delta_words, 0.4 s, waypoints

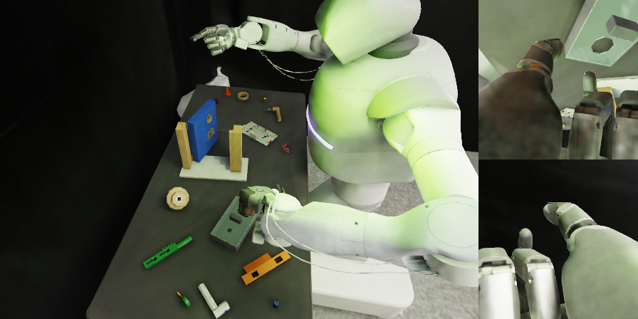R -146 404 1004, -54 -24 -81, 71 -65 -28, 28, tips -51 -72 199, -47 -106 197, -29 -73 101, -9 -76 96, 11 -84 87. L 53 716 472, -14 98 13, -54 -18 82, 42, tips -48 71 197, -47 122 197, -23 80 98, -2 81 92, 15 86 84. Camera 826, 0 72 70, 100 0 0

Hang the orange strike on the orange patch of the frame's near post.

R away 1 tipaway 0 open 2t500500500i500500500 L right 65 down 65 near 106 tipnear 3 tipright 6 open 2t500500500i500500500m500500500
